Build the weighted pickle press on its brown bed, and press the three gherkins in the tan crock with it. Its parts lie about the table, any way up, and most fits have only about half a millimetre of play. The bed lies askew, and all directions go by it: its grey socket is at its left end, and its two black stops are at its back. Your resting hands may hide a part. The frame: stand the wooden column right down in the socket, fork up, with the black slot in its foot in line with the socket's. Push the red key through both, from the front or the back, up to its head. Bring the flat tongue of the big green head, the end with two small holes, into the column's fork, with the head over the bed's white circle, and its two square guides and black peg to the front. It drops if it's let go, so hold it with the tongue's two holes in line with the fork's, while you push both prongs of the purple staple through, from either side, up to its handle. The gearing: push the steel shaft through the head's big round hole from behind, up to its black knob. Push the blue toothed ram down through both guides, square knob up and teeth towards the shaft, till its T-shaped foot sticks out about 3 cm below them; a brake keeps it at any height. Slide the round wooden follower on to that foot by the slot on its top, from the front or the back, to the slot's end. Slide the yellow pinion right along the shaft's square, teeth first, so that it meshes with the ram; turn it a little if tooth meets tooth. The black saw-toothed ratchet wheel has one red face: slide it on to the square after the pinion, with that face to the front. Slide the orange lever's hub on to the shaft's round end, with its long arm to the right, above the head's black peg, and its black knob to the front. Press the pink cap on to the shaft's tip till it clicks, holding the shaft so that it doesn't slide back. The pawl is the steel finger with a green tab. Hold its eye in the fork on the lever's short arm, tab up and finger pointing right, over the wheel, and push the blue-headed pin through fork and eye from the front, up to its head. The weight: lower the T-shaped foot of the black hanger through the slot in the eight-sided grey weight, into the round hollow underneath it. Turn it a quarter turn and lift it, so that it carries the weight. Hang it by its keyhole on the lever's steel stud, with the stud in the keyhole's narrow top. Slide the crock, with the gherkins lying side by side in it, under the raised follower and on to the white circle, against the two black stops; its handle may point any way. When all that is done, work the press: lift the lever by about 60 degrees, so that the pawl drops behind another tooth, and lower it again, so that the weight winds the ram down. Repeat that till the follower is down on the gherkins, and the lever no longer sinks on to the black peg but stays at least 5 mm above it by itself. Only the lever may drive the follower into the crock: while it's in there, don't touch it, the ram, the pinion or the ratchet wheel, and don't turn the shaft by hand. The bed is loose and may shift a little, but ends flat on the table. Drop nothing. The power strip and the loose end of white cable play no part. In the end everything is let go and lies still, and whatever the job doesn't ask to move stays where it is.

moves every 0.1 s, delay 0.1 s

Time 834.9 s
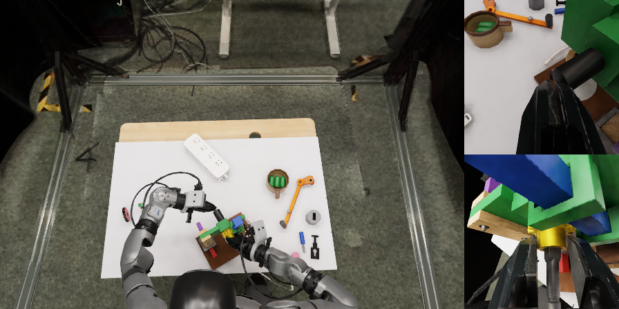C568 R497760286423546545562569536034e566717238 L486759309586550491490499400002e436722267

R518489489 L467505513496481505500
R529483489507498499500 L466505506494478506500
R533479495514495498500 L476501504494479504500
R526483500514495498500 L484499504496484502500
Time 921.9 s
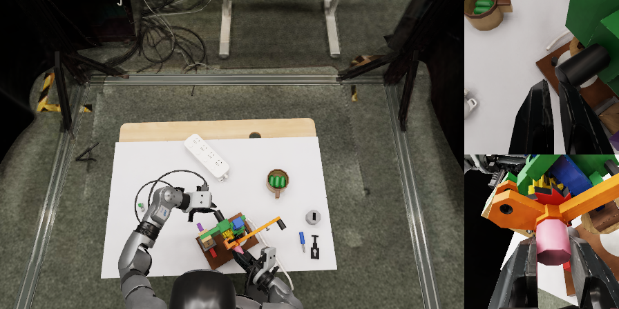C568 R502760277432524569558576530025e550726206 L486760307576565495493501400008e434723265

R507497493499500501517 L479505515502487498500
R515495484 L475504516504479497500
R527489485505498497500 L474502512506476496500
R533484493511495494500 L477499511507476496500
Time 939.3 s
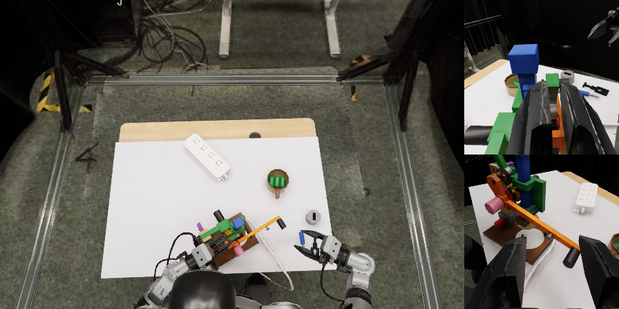C568 R547745283413524542544500590042e569714227 L499738282584508553553507415010e431737220

L498508499
L498508499
L498511499
L498513499498500502492
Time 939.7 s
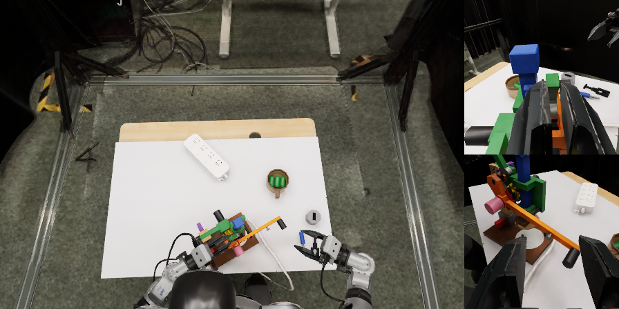C568 R547745283413524542544500590042e569714227 L499739282584506553553508415010e432737220

L500500500500500500492
hold
hold
hold
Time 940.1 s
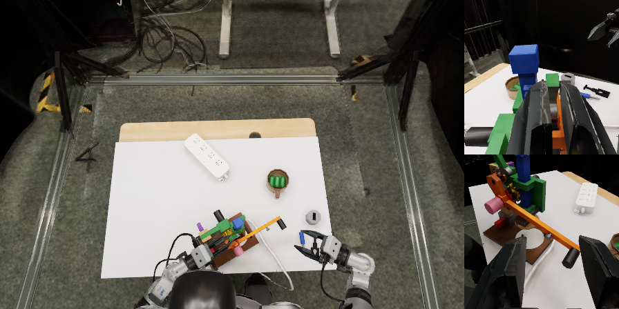C568 R547745283413524542544500590042e569714227 L499739282585505553553508415010e432737220

hold
hold
L500499500
L501497501497501501492
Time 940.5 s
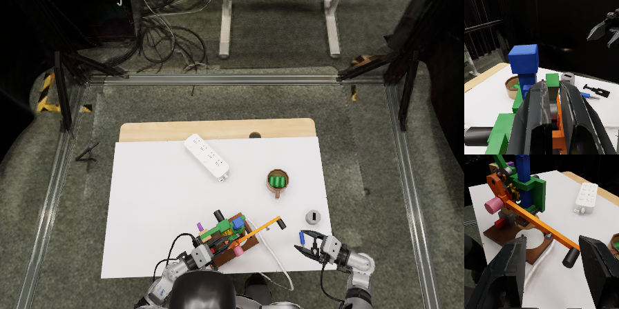C568 R547745283413524542544500590042e569714227 L499739282585506553553508415010e432737220

L502496500497501501492
L502496500
L501496499
L500497500
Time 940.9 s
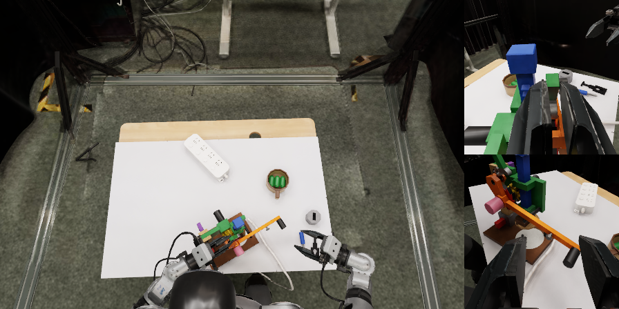C568 R547745283413524542544500590042e569714227 L500738282585509552551506415010e432737221

L500497500
L500497500
L500497500
L500497500
L501497500
L501498500
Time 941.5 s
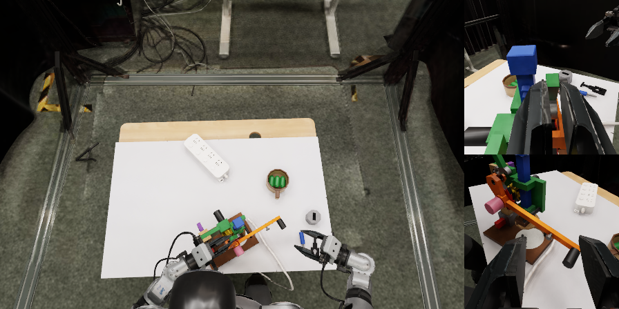C568 R547745283413524542544500590042e569714227 L500738282585508552551506414010e431737221

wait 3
L500500500
L500502500
L500503500
L499505499
L499505499
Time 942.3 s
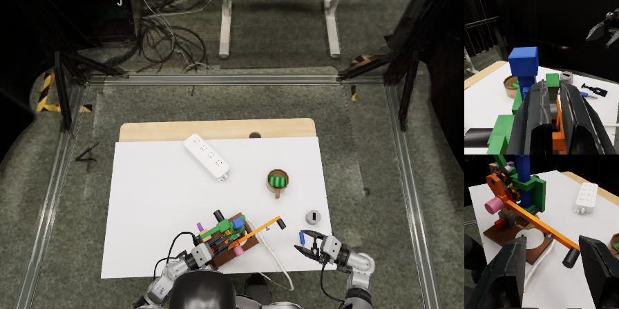C568 R547745283413524542544500590042e569714227 L499738282585508552552506415010e431737221

L499505499
L499507499
L498509499
L499509499
